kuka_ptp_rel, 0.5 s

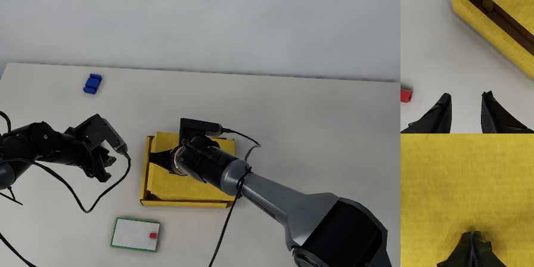R joints 50 111 -77 -9 37 57, 308 42 88, 30 25 -92, 3 -97 -26, 0. L joints -5 86 -47 -28 39 59, 303 200 111, 29 -30 -91, -73 -69 0, 22. Camera 14 -31 821, 45 3 -89, 6 -100 0

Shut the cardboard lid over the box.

R: PTP_REL {A1 -0.48, A2 2.51, A3 -1.19, A4 3.12, A5 -0.29, A6 -2.78}
L: GRIP(22.4)
